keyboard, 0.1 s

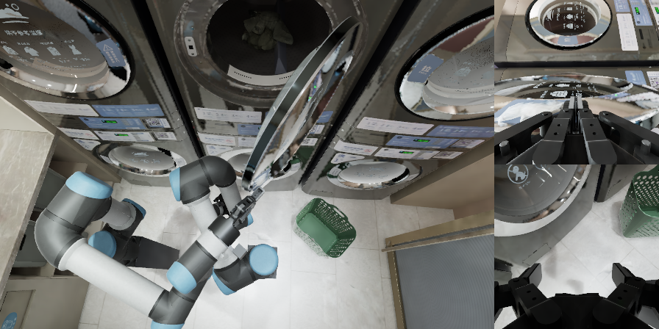R -92 1562 366, 39 85 35, 68 0 -74, 85. L 28 736 204, 67 -1 75, 0 100 1, 1. Camera 2198, 0 93 37, 100 0 0

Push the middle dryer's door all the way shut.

L> a5 w4 x1
